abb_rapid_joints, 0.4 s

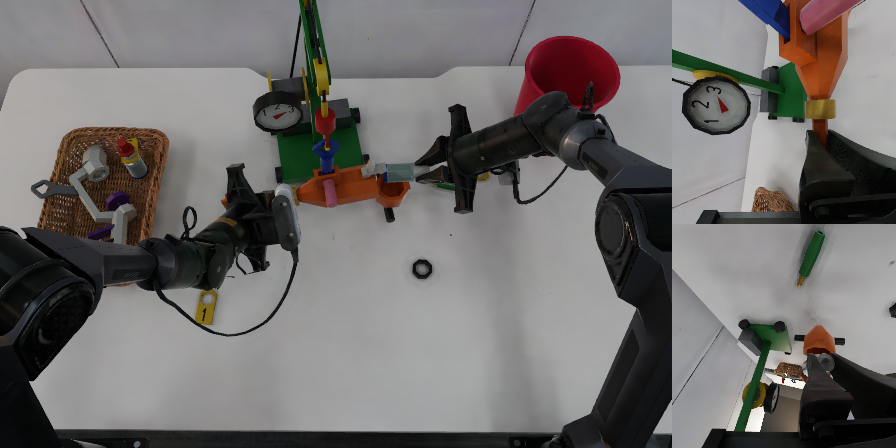R joints 1 120 -79 49 52 56, 428 -161 119, 16 63 -76, -98 1 -20, 19. L joints -33 113 -43 -20 -28 77, 388 90 99, 72 -29 -63, -68 -17 -71, 16. Camera -8 -24 853, 43 1 -90, -1 -100 -2
T_ROB_R: MoveAbsJ [1.4,119.8,-78.9,49.1,51.9,56.2], vmax, fine, tool0;
T_ROB_R: g_MoveTo 19.5;
T_ROB_L: MoveAbsJ [-33.3,112.8,-43.2,-19.6,-27.6,77.3], vmax, fine, tool0;
T_ROB_L: g_MoveTo 16.0;

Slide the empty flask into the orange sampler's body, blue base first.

T_ROB_R: MoveAbsJ [1.5,119.5,-78.5,49.4,52.2,55.5], vmax, fine, tool0;
T_ROB_R: g_MoveTo 0.0;
T_ROB_L: g_MoveTo 0.0;
